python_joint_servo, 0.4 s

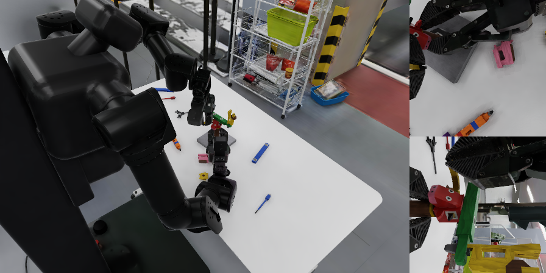R joints -12 -24 47 -69 -26 -32 20, 458 17 77, 61 79 1, 79 -61 -1, 22. L joints -88 21 -110 -115 -22 48 -83, 405 38 127, 21 19 -96, -62 79 2, 6. Camera -163 -689 924, 45 57 -69, 79 -61 1
right.servo_j([-0.210, -0.427, 0.818, -1.208, -0.460, -0.567, 0.341])
right.gripper.move(0.022)
left.servo_j([-1.532, 0.369, -1.924, -2.012, -0.390, 0.832, -1.457])
left.gripper.move(0.006)

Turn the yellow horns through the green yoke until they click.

right.gripper.move(0.000)
left.servo_j([-1.545, 0.403, -1.916, -2.007, -0.371, 0.697, -1.426])
left.gripper.move(0.000)
